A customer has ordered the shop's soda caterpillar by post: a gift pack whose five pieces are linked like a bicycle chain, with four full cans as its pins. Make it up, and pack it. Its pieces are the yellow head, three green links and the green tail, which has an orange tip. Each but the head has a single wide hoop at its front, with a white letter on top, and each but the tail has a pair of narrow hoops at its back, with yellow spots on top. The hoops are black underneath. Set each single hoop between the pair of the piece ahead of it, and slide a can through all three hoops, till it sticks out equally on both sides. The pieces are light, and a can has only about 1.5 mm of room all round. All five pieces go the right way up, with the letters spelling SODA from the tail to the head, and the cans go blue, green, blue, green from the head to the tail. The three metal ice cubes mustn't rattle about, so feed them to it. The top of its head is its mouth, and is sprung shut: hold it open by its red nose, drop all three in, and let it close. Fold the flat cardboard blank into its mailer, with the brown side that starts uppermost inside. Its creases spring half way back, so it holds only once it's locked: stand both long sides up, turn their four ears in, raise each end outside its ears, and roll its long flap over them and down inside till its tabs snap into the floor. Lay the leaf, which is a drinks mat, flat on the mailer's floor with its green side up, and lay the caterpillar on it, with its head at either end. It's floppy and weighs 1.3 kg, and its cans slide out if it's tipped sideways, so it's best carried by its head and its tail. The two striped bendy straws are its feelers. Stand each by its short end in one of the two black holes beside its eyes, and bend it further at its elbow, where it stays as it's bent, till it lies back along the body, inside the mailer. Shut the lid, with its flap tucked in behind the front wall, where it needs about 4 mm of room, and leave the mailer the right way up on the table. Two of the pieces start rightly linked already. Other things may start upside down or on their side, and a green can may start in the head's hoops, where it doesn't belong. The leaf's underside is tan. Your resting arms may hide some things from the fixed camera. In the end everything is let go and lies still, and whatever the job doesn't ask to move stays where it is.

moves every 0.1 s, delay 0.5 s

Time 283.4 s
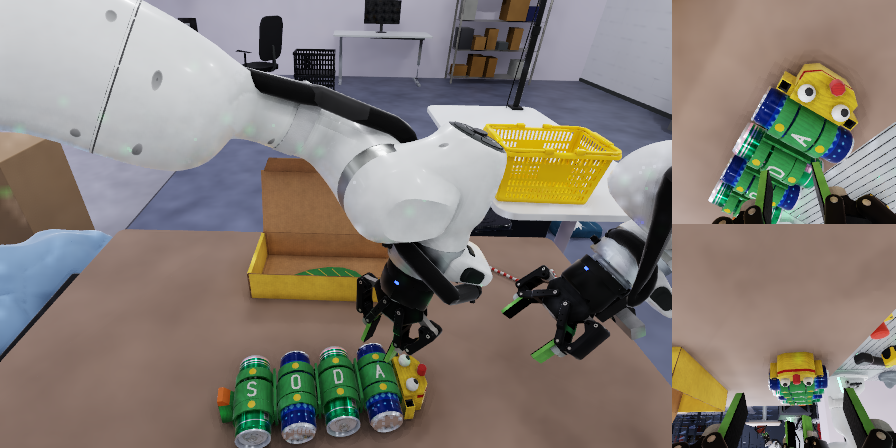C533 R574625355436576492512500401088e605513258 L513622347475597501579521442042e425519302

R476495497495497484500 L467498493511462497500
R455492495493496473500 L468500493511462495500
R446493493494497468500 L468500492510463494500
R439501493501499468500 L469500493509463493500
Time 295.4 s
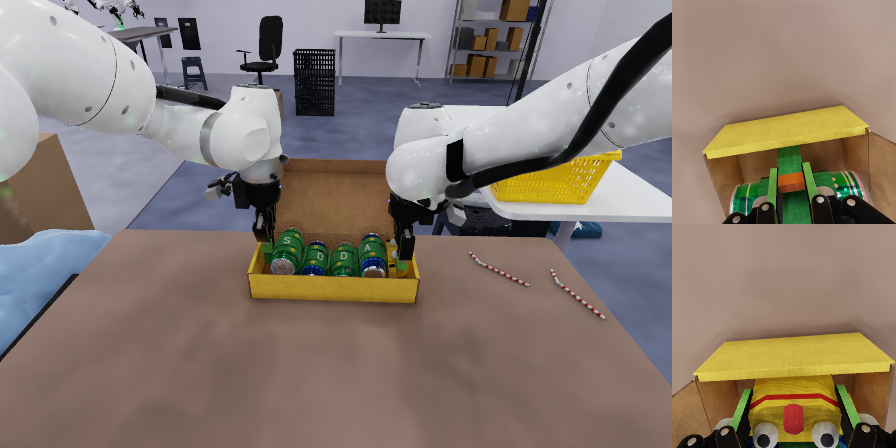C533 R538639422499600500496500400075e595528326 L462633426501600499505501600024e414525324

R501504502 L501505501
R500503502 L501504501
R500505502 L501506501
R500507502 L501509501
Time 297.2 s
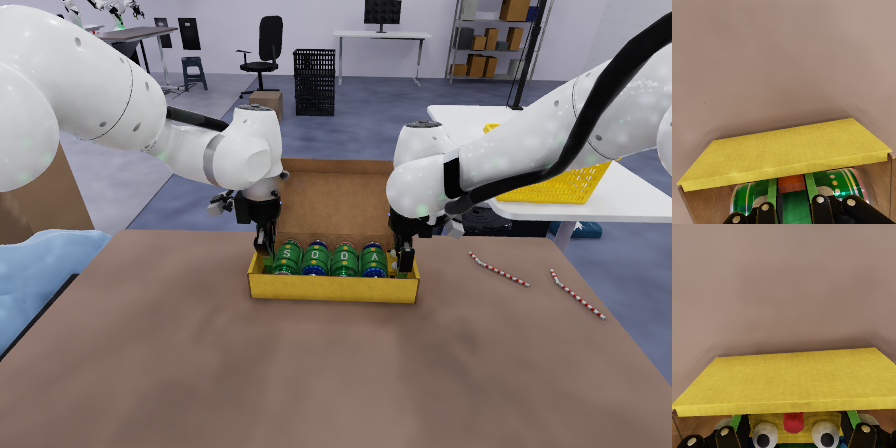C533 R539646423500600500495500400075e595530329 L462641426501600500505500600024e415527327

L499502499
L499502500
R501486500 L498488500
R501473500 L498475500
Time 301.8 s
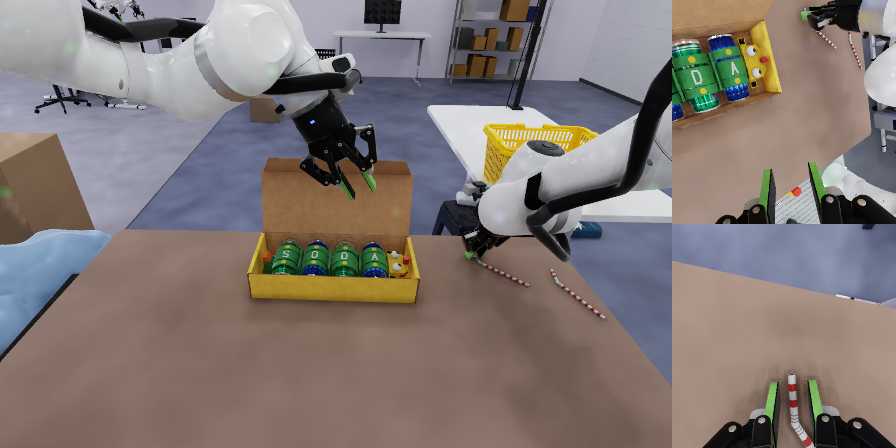C533 R591650445490594533596500527030e612529327 L512579395551586499585449489036e410514297

R500500500500500500495
R500500500500500500495
R500488500500500500495
R500476500
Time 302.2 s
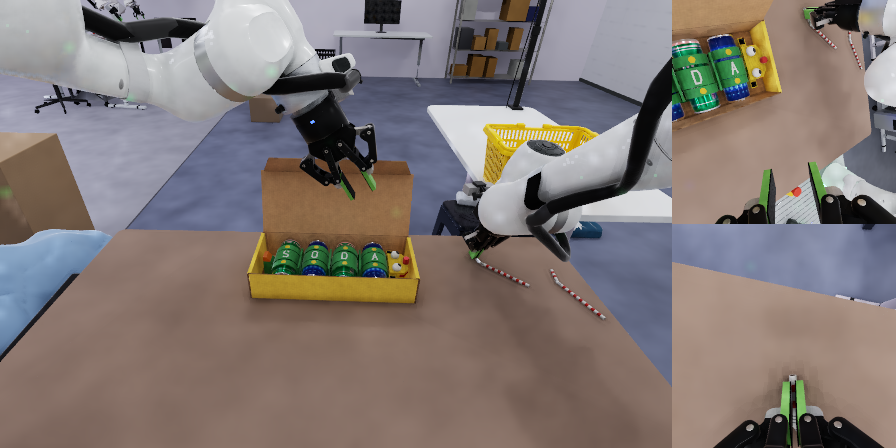C533 R591650445491594533596500527006e612529327 L512579395551586499585449489036e410514297

R485461488497509501495
R470457476494519503495
R456462466492527504495
R456469464491531505495
R457475465491532506495
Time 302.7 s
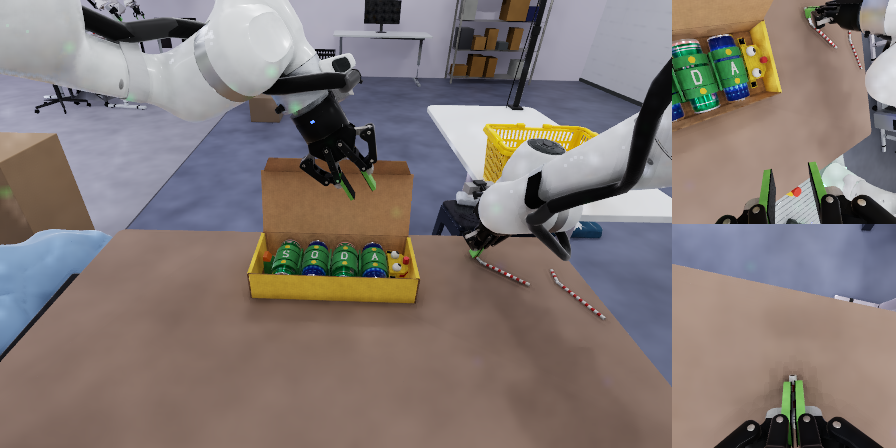C533 R591648446491594533596500527005e611528325 L512579395551586499585449489036e410514297

R455474465491531508495
R454473464491531511495
R455473464491531514495
R454474464489530517495
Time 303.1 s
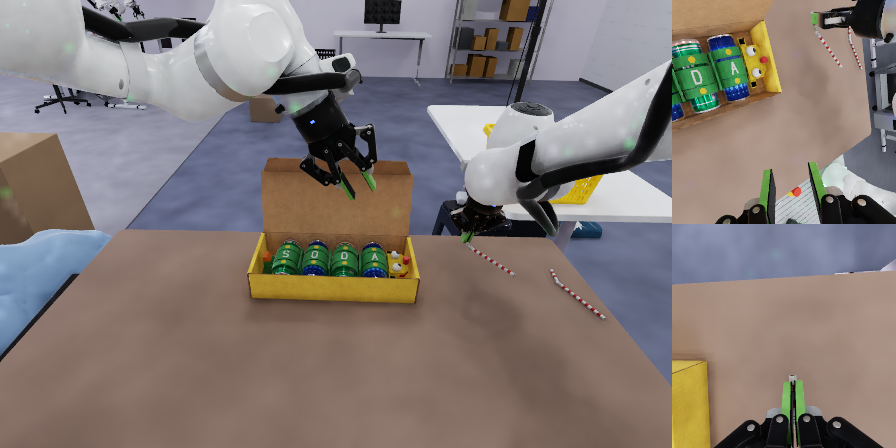C533 R578631436495596527600506496005e603520314 L512579395551586499585449489036e410514297

R453474463488530519495
R454474465487528521495
R457475466486526522495
R458475468484524522495
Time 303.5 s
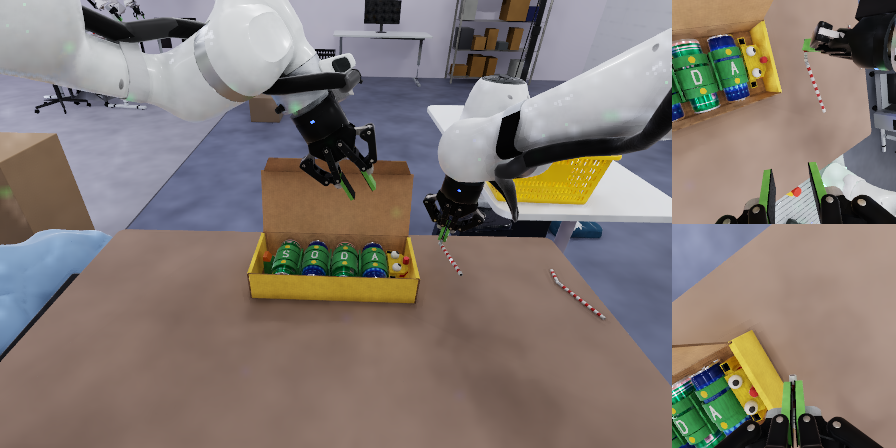C533 R556619420490598516581517444005e598516303 L512579395551586499585449489036e410514297

R459473471484523521495
R469473483491513512495
R480475493498503504495
R492486500
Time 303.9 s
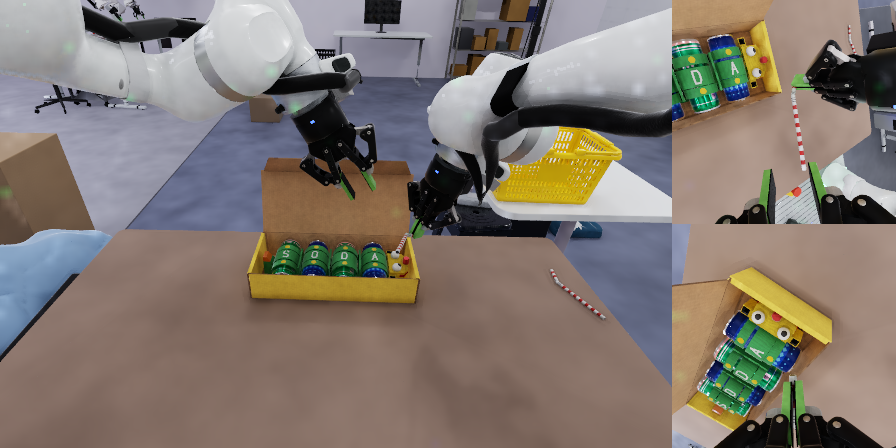C533 R539609408469595507548522415005e596513295 L512579395551586499585449489036e410514297

R498496500
R502504500
hold
hold
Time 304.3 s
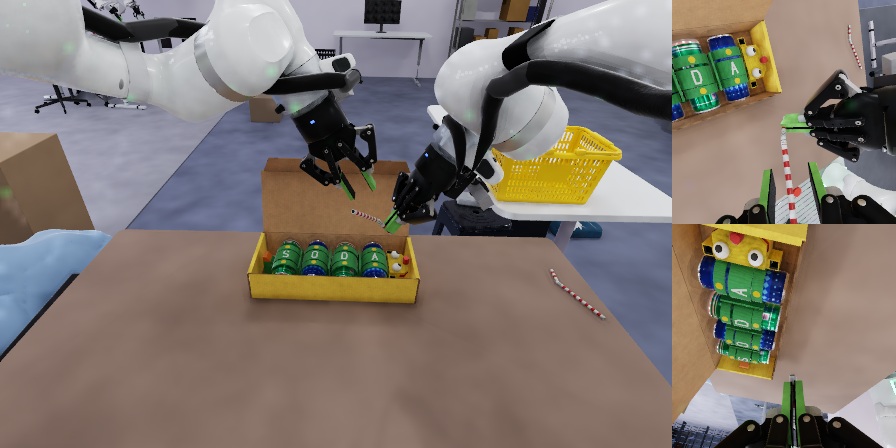C533 R524597398449586502520515403005e596512288 L512579395551586499585449489036e410514297

hold
hold
L502505500
L503511500500501500500
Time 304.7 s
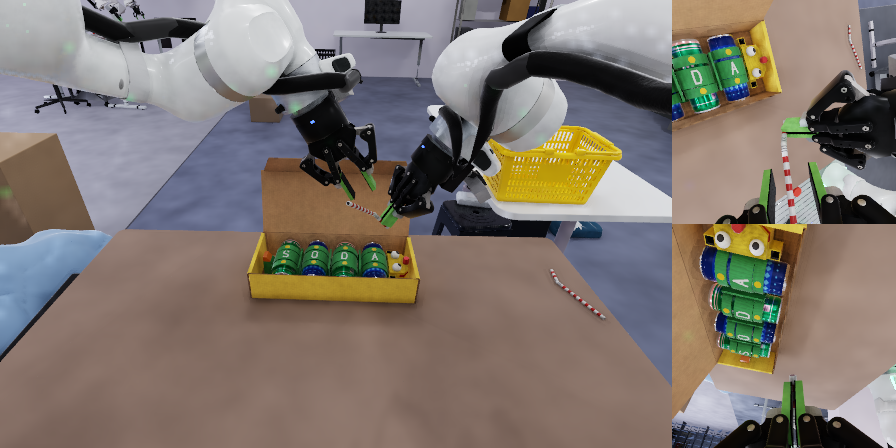C533 R523596398449586502521514403005e596512288 L512579395551586499585449489036e410514297

L504515500
L504515500
L506512499
L508512499
L508513501
L507513501
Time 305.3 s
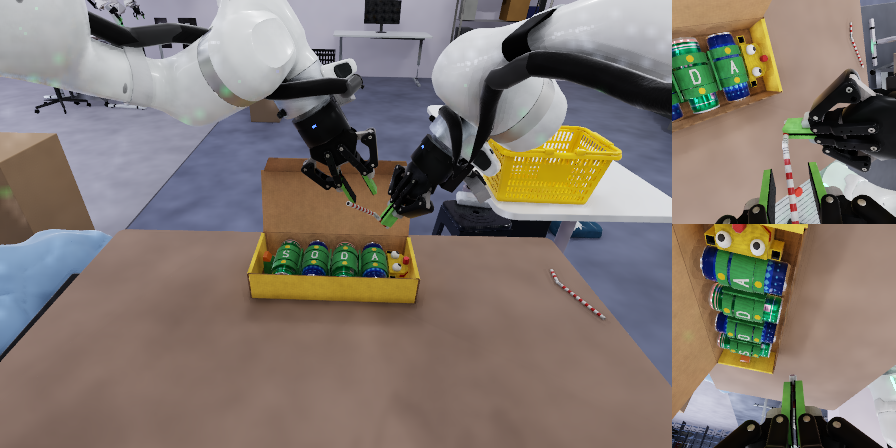C533 R523596398449586502521514403005e596512288 L513581395551586498585449488036e410514298

L505509500
L504504499
hold
hold
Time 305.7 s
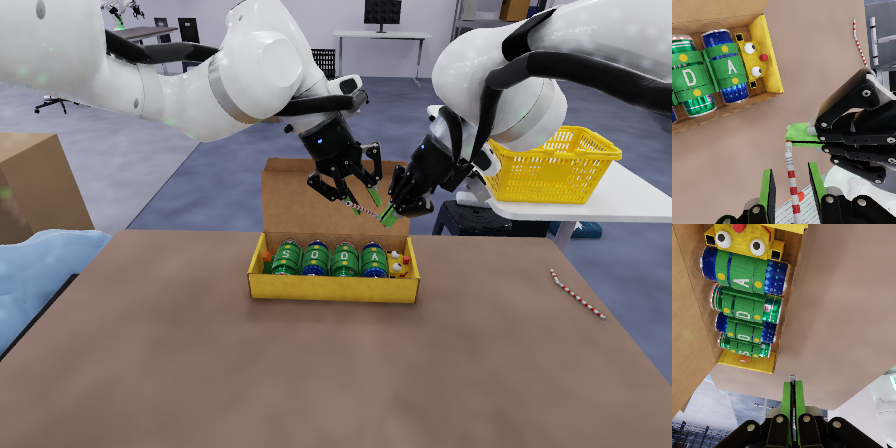C533 R523596398449586502521514403005e596512288 L516587395551586498585449488036e411514300

L500501501500500500464
L500501501500500500464
L500501501501500500467
L500500500501500500477
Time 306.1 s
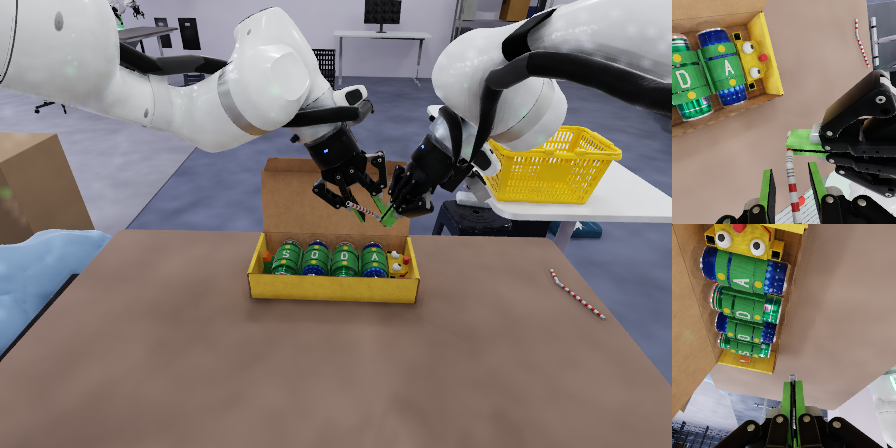C533 R523596398449586502521514403005e596512288 L518590395551586498585449488036e412515301

L500500499500500500488
L499500499500500500494
L499500499500500500494
R500499500500500500522 L499500499500500500494
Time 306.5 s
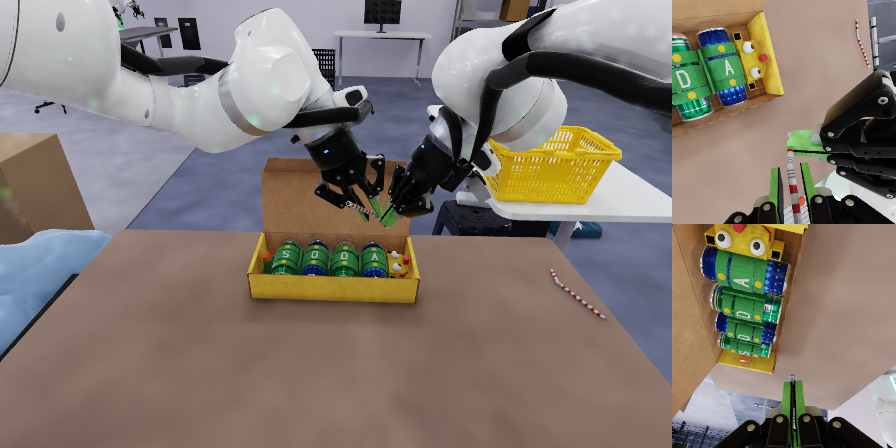C533 R523596398449586502521514403005e596512288 L518590395551586498585449488017e412515301

R500499500500500500522
R500499500500500500521
R500500500500500500511
hold
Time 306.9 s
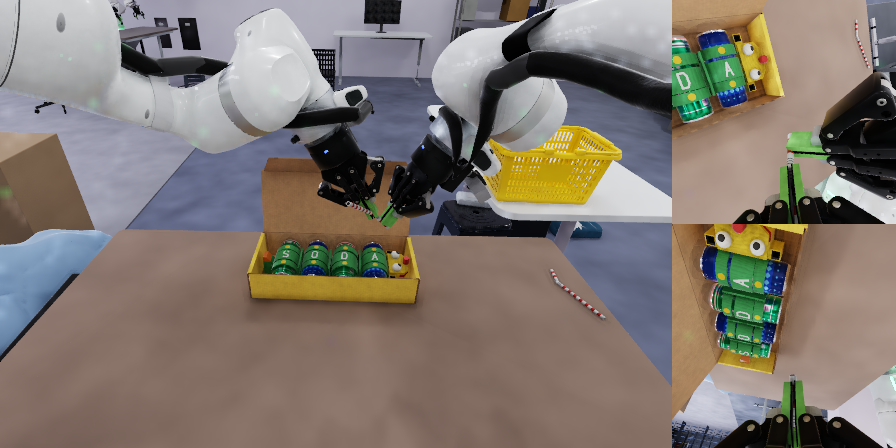C533 R523596398449586502521514403005e596512288 L518590395551586498585449488006e412515301

hold
R506489500 L501501503503505503494
R513478500 L501502506507509505494
R535476493502495495500 L506510510512518511494
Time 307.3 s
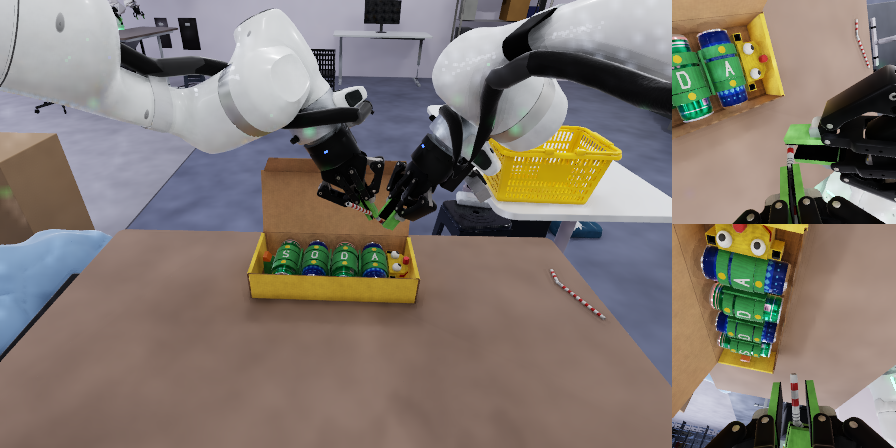C533 R523596398449586502521514403028e596512287 L517590395551586498585449488006e412515301

R552483487505489490500 L510519512516526515494
R563501482506484485500 L514522514516529517494
R563511480507482484500 L512520516515530516494
R563518479506481483500 L509518515513531517494
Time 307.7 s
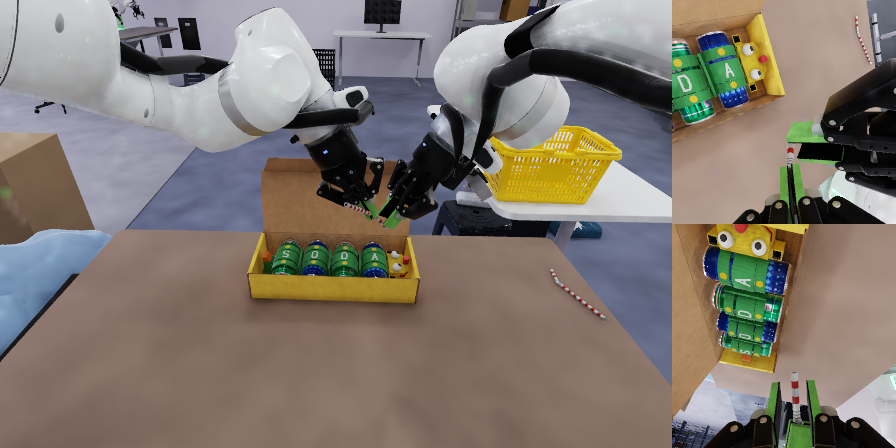C533 R525594399449586502521515403027e596512286 L517590395549587499585451482006e413515302

R564515479506480483500 L511519514511531518494
R565515479504480483500 L512520513509530518494
R563518480503480484500 L512520515508530518494
R553518483501483486500 L510518515506531519494
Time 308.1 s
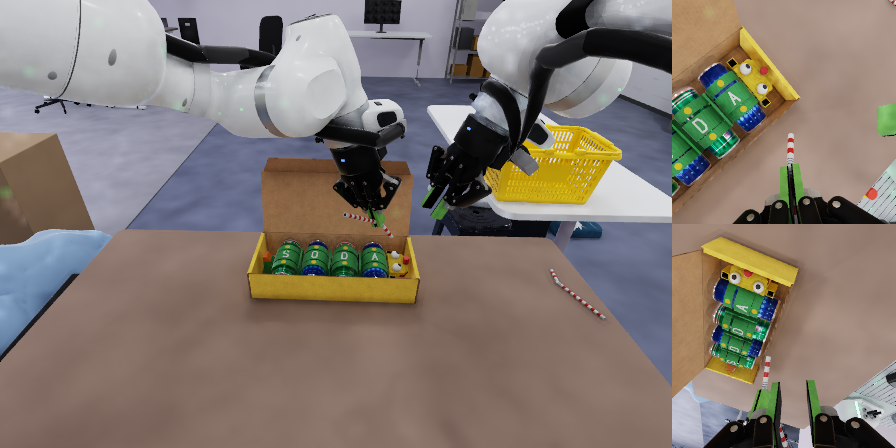C533 R549590392466594501544517412027e598511275 L522599400528596504575481436006e420520311

R544515487501486488500 L511518514504531520494
R522507494500492494500 L511519514502531520494
R507503499 L511519514501531520494
R499499502 L508520512500523515494
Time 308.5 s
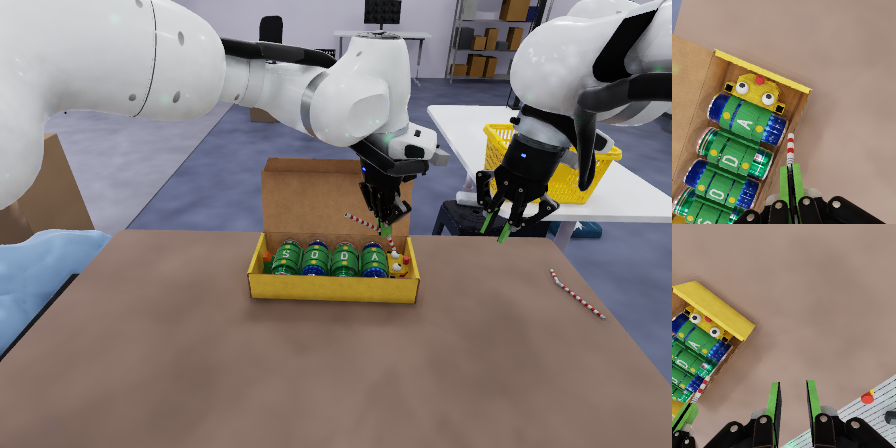C533 R572596385487599500568509428027e598511267 L525607404509599509544505410006e428527319

L506521509499514511494
L501519507499507505494
L500515505
L500507502
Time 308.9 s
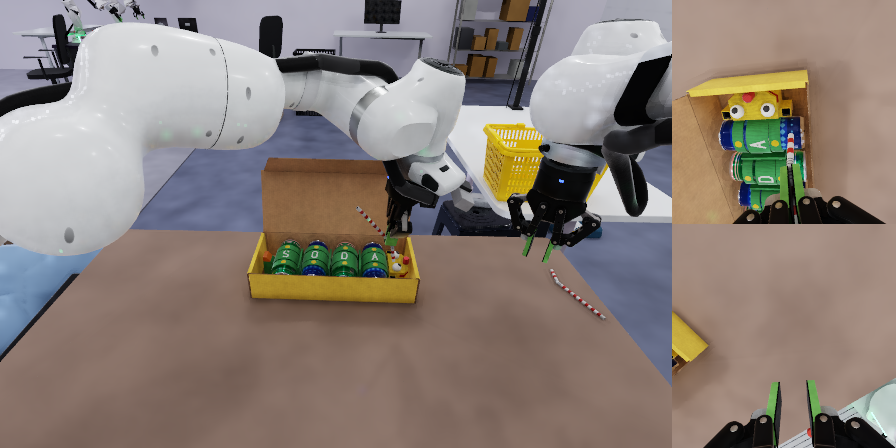C533 R587601380500600500580500440027e598512263 L529617409484597516487514402006e441542327

L499501502
L499499502
L499499502
hold
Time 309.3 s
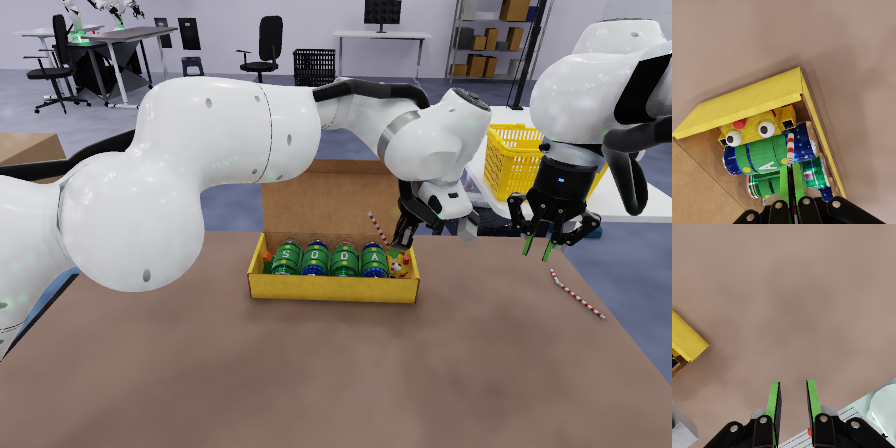C533 R587601380500600500580500440027e598512263 L531624410476596518473511404006e448551330

hold
hold
hold
hold
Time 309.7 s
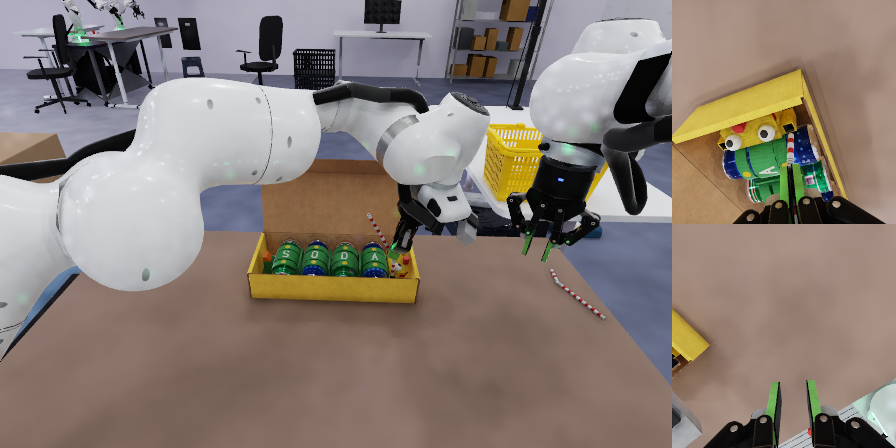C533 R587601380500600500580500440027e598512264 L531625411477596518473511404006e448551330

hold
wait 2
L502503500
L504505499500499501494
L504505499
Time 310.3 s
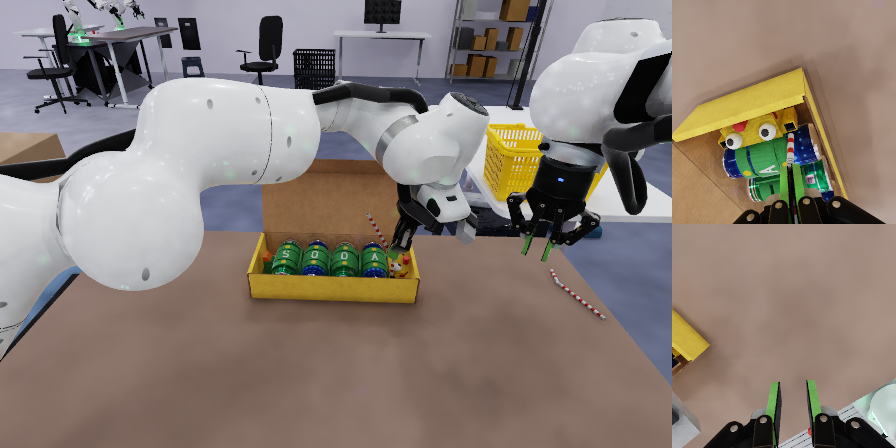C533 R587601380500600500580500440027e598512264 L531625411477596518473511404006e448552330

L502505500
L500505501
L499506501
L500507500
L500507500
L500508500
L500508501
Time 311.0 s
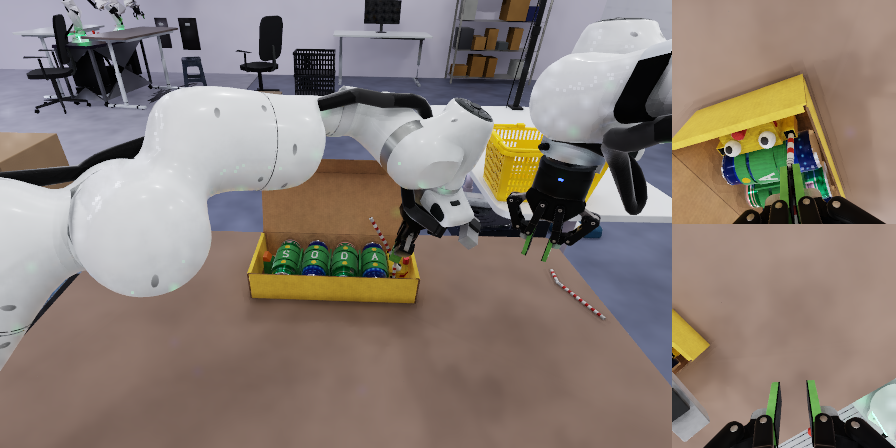C533 R587601380500600500580500440027e598512264 L532627411476595518474511404006e449553330

L500505501
L500504501
L500505500
L500508500
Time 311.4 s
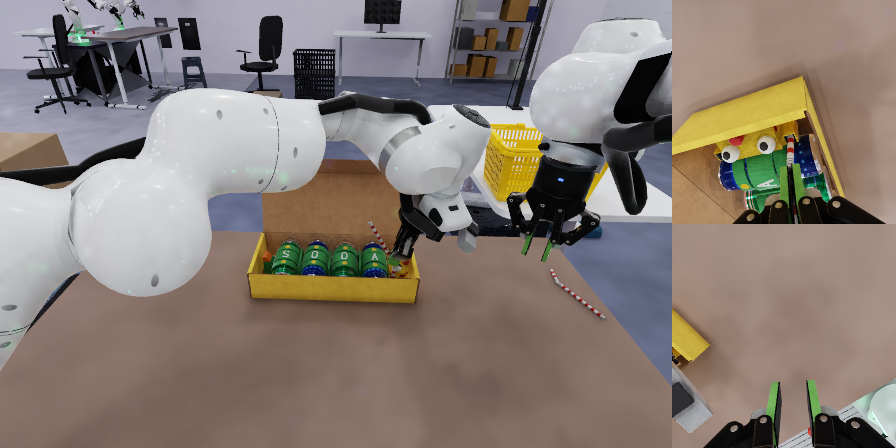C533 R587601380500600500580500440027e598512264 L532630411476595518474511404006e449553331

L500509501
L500506501
L500502501
hold
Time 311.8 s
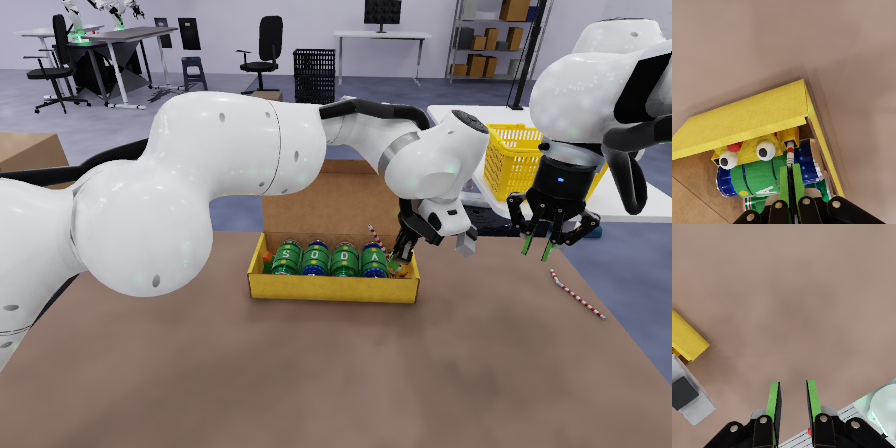C533 R587601380500600500580500440027e598512264 L532632411476595518474511404006e449554331

hold
hold
hold
hold
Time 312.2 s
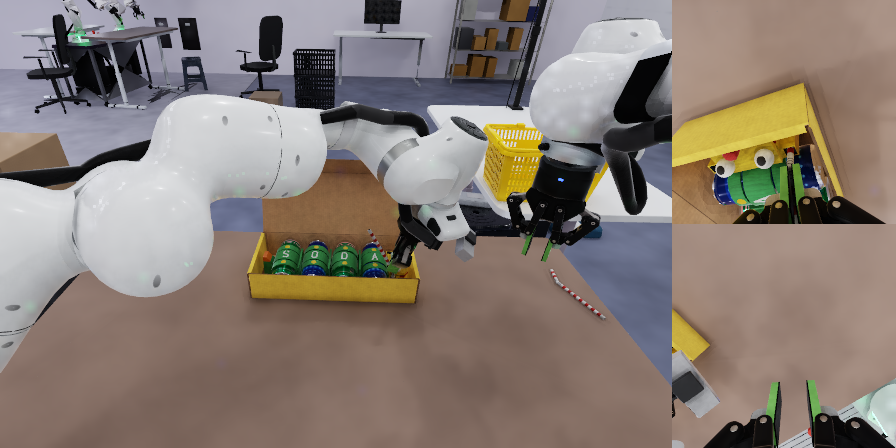C533 R587601380500600500580500440027e598512264 L532634411476595518474511404006e448553331

L500502500500500487494
L500503500499500474494
L494504498498500467494
L492503497498500468494
L499503494499501470494
L501503494499501470494
L499502494498501469494
L499502495498501469494
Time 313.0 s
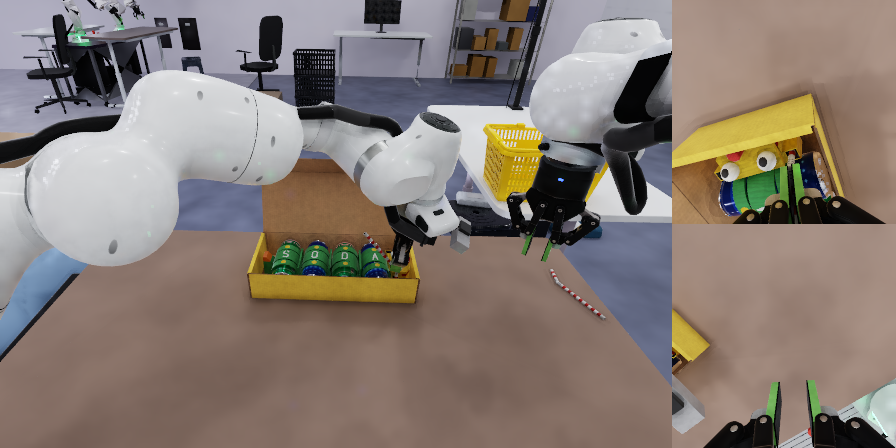C533 R587601380500600500580500440027e598512264 L533635412497598517478516404006e440545332

L501502496498502469494
L502501496499502469494
L501500497499501482494e462533530
L501501497500501494494
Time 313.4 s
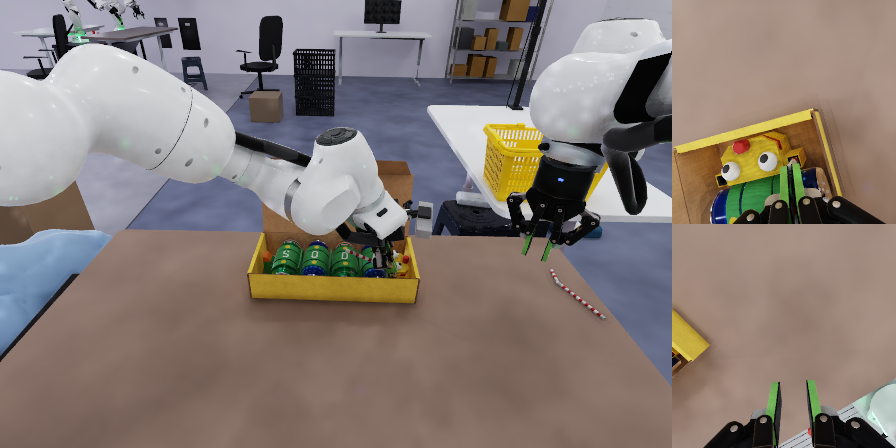C533 R587601380500600500580500440027e598512264 L532635411545588516488524404006e418537336

L503501496500501503494
L502501497
hold
hold
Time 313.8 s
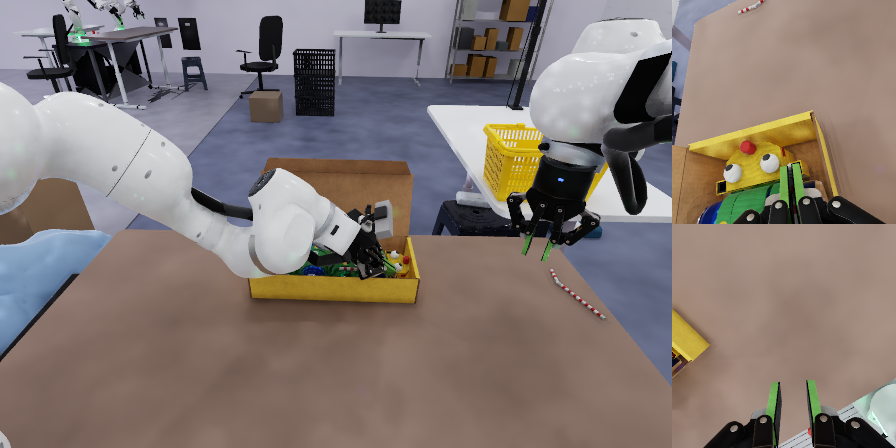C533 R587601380500600500580500440027e598512264 L532636411574566515497525403006e402544347

hold
R508506507502498499500 L499501500500500500514
R517511515504495499500 L499501500500500500507
R532523529507491499500 L499501500500500500506
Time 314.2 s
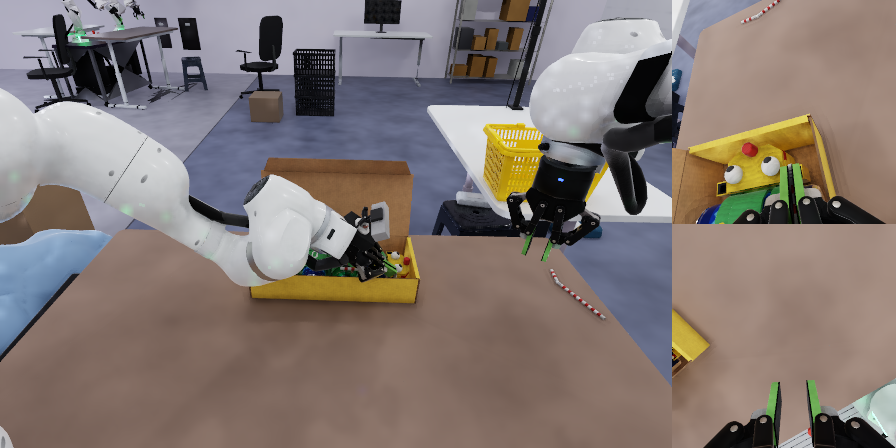C533 R587601380500600500580500440027e598512264 L532636410575565514497525403006e399547349

R542529538509488498500 L501498500
R547533543509487497500 L502497500
R545532542509488497500 L501498500
R544529541509488497500 L500487501
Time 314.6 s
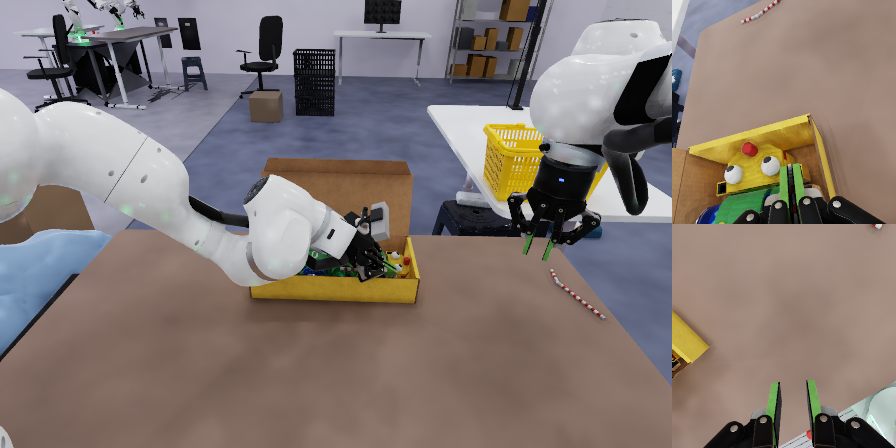C533 R589602382501600501581500442027e599511265 L532636410575565514497525403011e399547349

R545528541509487497500 L500476500
R545529541509487496500 L497456496497499503500
R545530542509488495500 L494446492494498506500
R538525536508490496500 L491445489486494515521
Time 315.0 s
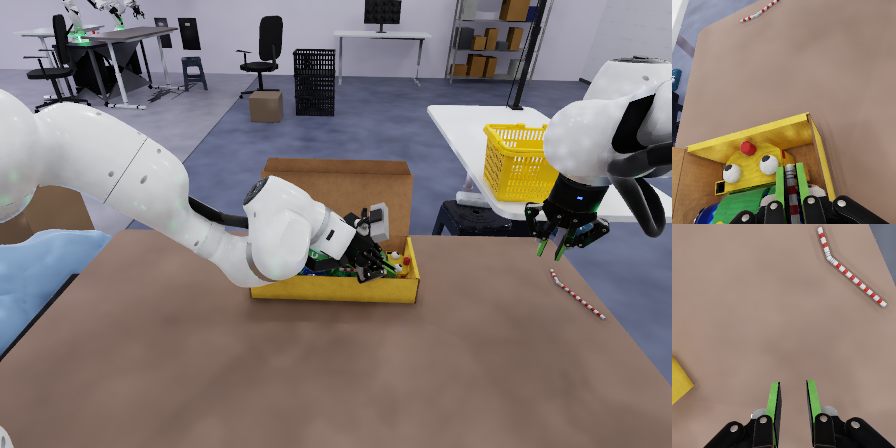C533 R605613397503599513590503456027e601511276 L532636410575565514497525403012e399546349

R531520530507492497500 L491452489478489521521
R515508516504495499500 L490455487478486525518
R504501504 L489457483480485525508
R498497499 L479467475484482525500
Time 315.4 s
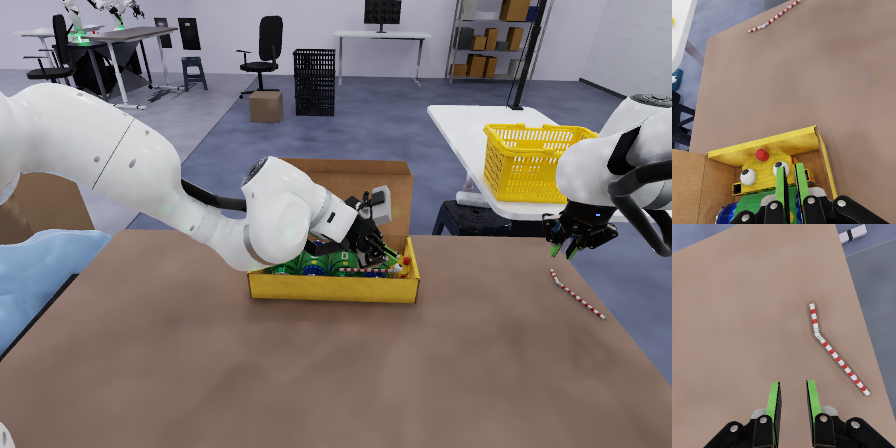C533 R624626414504596526597502474027e606512292 L532624409573566514497523403012e399540343

R499497499 L475467470487480525500
L470471460492477525500
L467474456496475525500
L466476455502474523500
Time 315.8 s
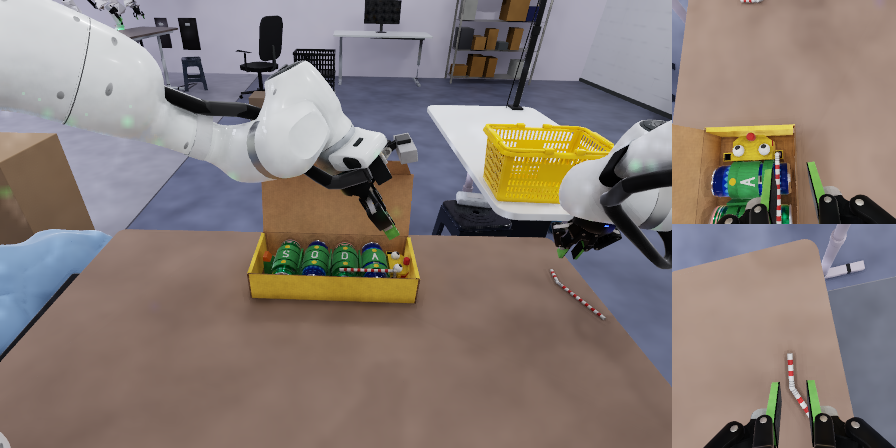C533 R635633424505594534599500484027e609516304 L527603403549587502511496401034e407524324

L466474454507474521500
L472472463510478516500
L478473472510482512500
L490486489505490506500
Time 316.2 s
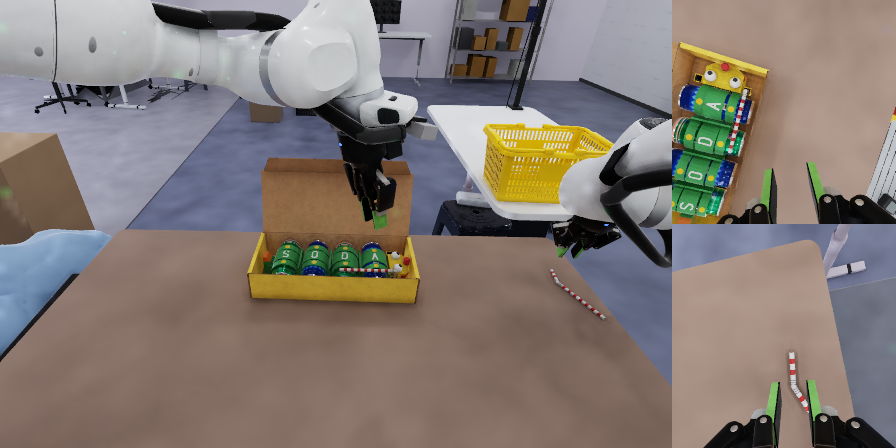C533 R634632424505594534599500484027e609516303 L516591389516599496544489411034e413519313

L497497498501497502500
L501502503
hold
L500498499
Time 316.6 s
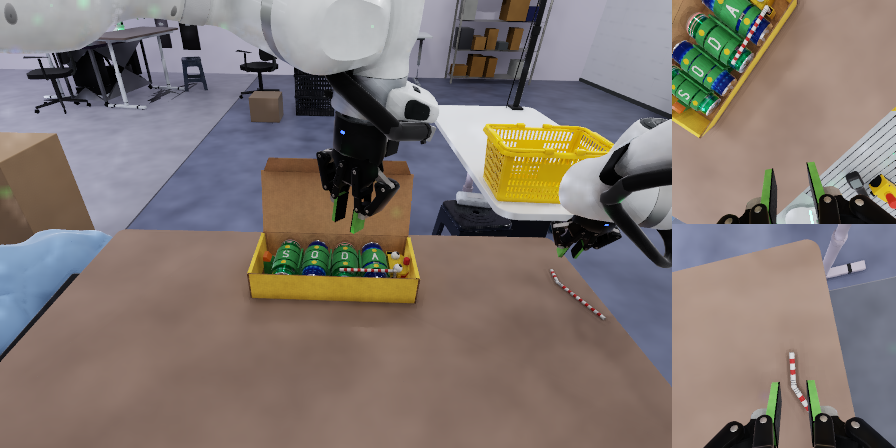C533 R634633424505594534599500484027e609516303 L504580371489599506572512432034e414514297

hold
hold
hold
hold
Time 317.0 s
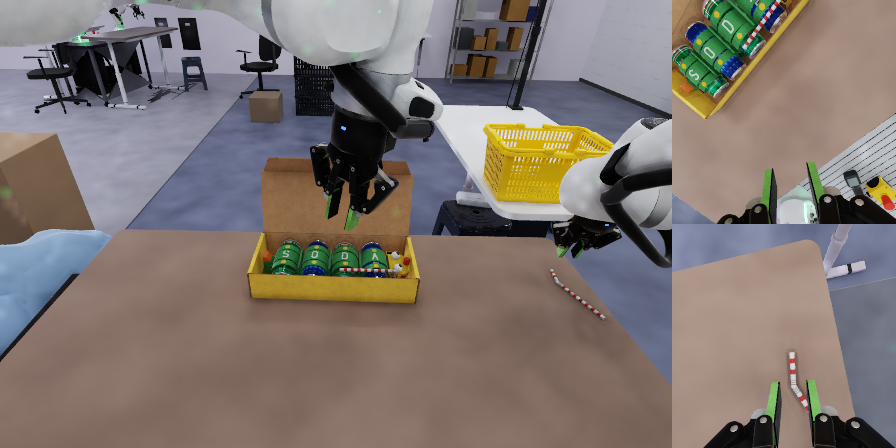C533 R634632424505594534599500484027e609516303 L502578370485599507575516436034e414514295

hold
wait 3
R500514504
R500529508
R501539511
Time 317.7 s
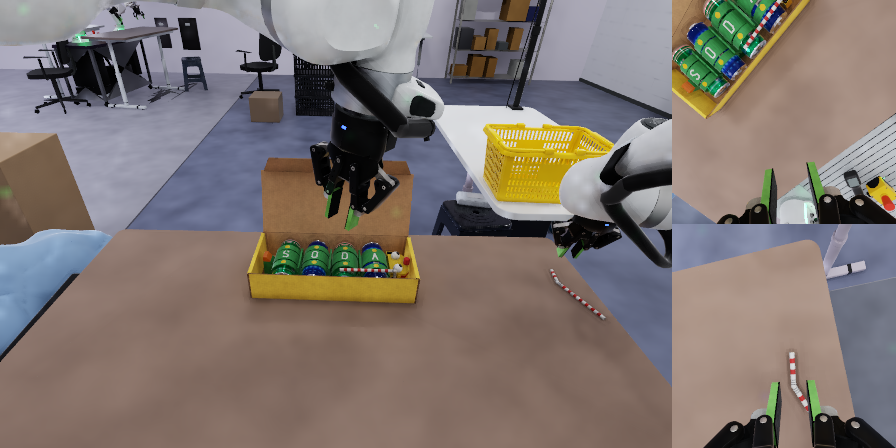C533 R634632424505594534599500484027e609516304 L502578370485599508575517437034e414514295

R501535510
R501521507
R500514505
R500509504
R500507503
R500503502
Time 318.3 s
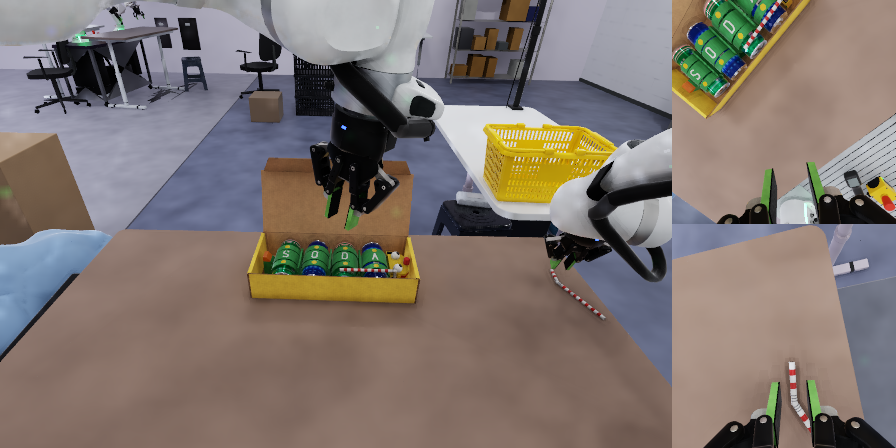C533 R634644426505594534599500484027e611519311 L502578370485599508575517437034e414514295

hold
R499500502500501500473
R499500501500501500473
R500501501500500500476
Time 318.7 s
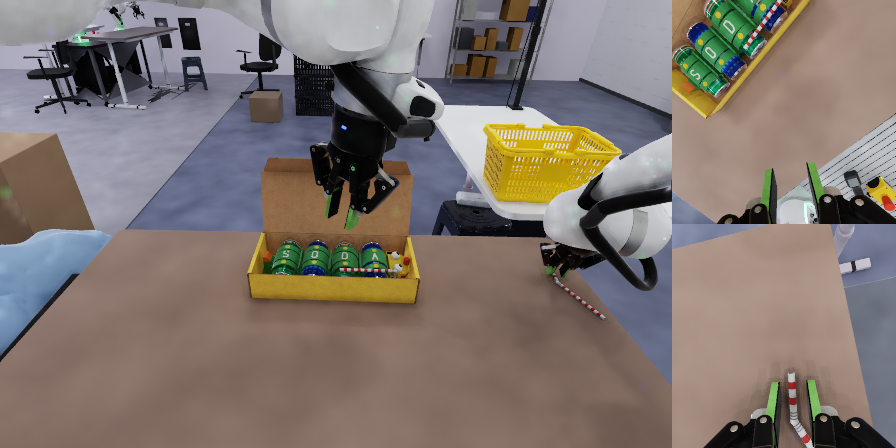C533 R635650427505594534599501484027e612522316 L502578370485599508575517437034e414514295

R501501501500500499486
R501501501500500499495
R501501501500500500495
R501501500499501500495
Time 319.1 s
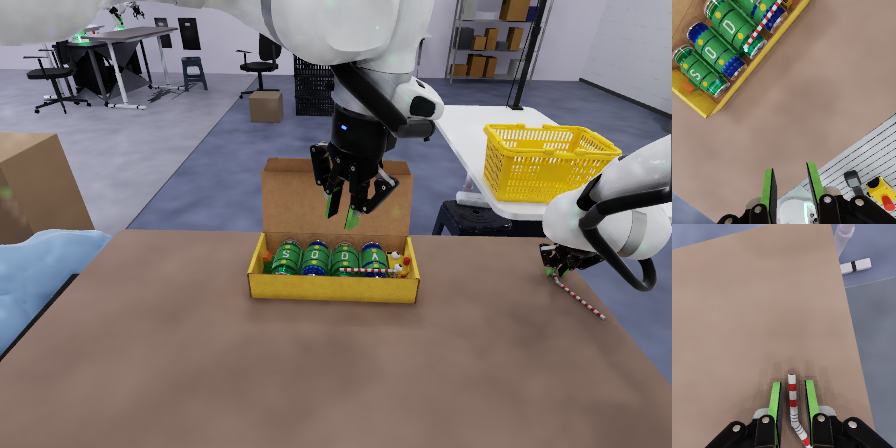C533 R634650428505594534599501484019e612522316 L502578370485599508575517437034e414514295

R501487500
R500473500
R477462491504506505495
R455465480507513511495
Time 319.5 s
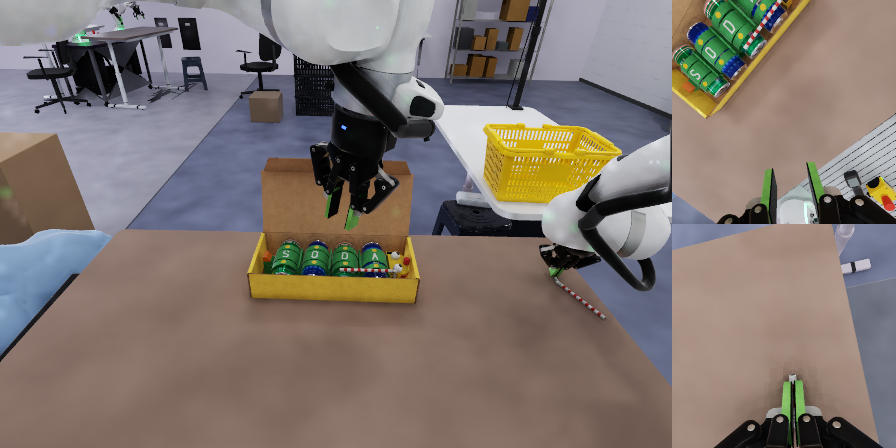C533 R634650428505594534599500484005e611521315 L502578370485599508575517437034e414514295

R436476472509516515495
R436481472510517517495
R438484474509517519495
R436485474507516520495
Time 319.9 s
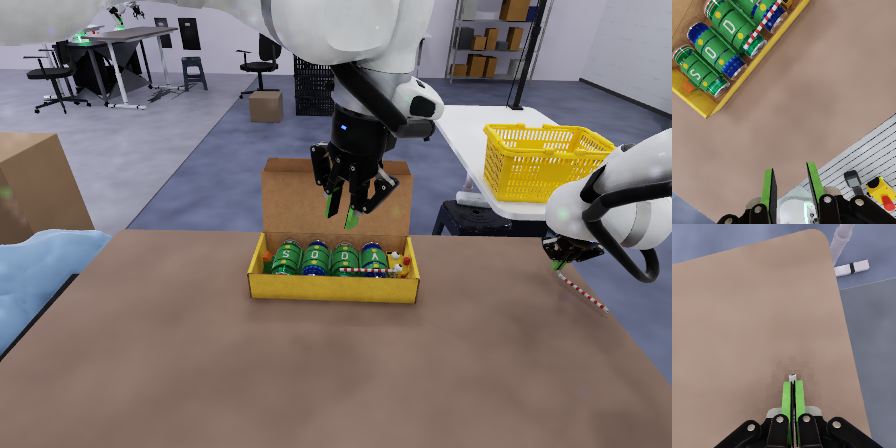C533 R634642428505594535598502481005e610519311 L502578370485599508576517437034e414514295

R435483475505515521495
R436482475504515521495
R437484474501514522495
R437484474499514523495
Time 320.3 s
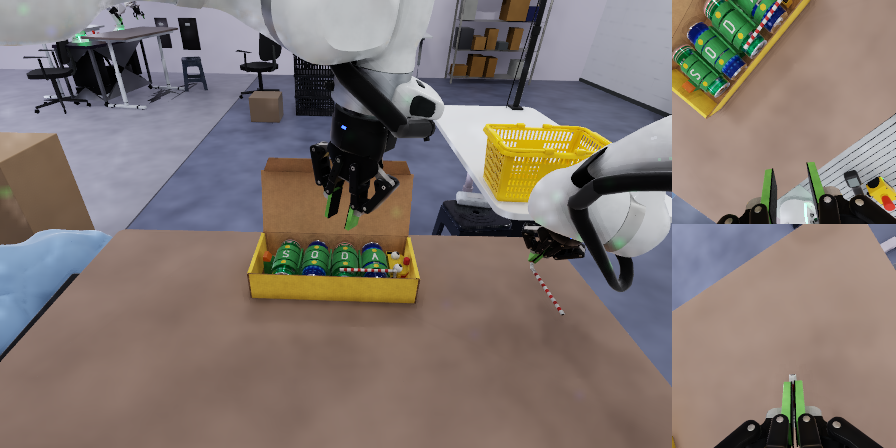C533 R609632418494588546588527460005e604513295 L502578370485599508576517437034e414514295

R437483475497513525495
R436483474496512526495
R436483473493511526495
R436482474490510526495
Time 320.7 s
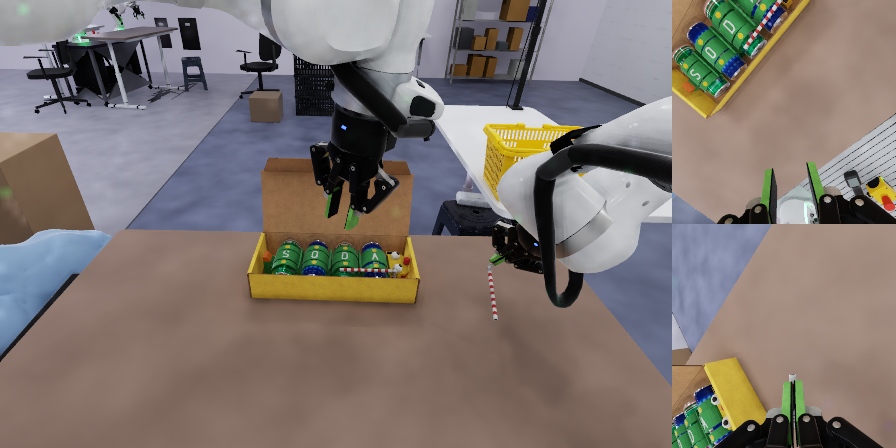C533 R582625407479581555564553445005e600511282 L502578370485599508576517437034e414514295

R436482475488509527495
R436482475487509527495
R437483475484508527495
R435482475483506527495
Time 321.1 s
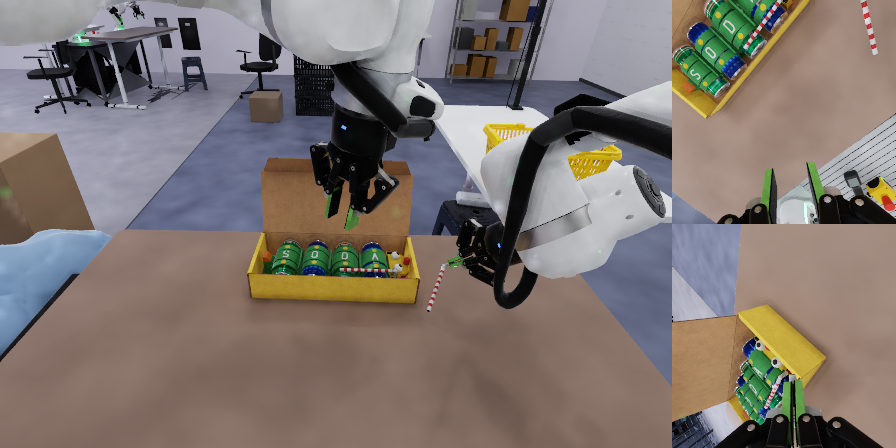C533 R556618396462573556529567432005e601511273 L502578370485599508576517437034e414514295

R438480475482505527495
R440478476481505527495
R465475484488502515495
R489471494497500504495
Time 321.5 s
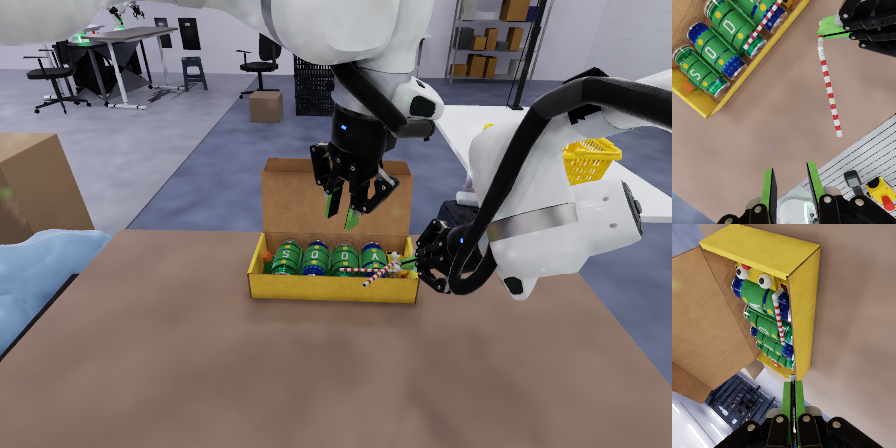C533 R526610384439563549489554417005e602511268 L502578370485599508576517437034e414514295

R503480500
R500493498
R500506499
hold
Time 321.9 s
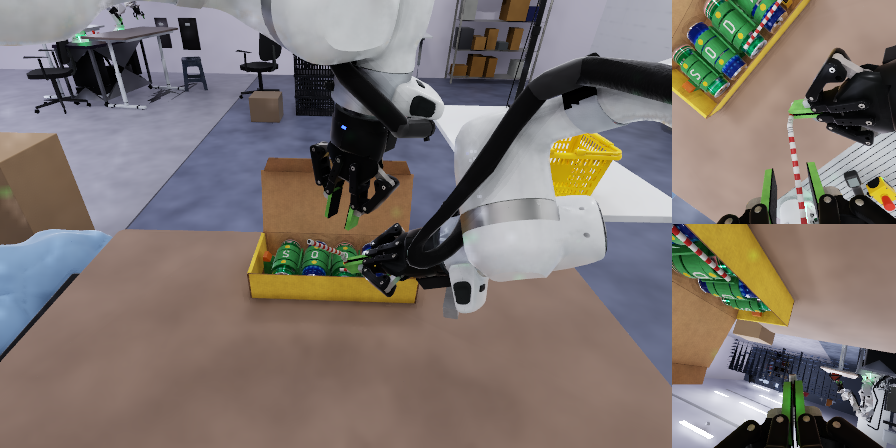C533 R505603375423550540471528409005e602511268 L502578370485599508576517437034e414514295

R498497501
hold
hold
hold
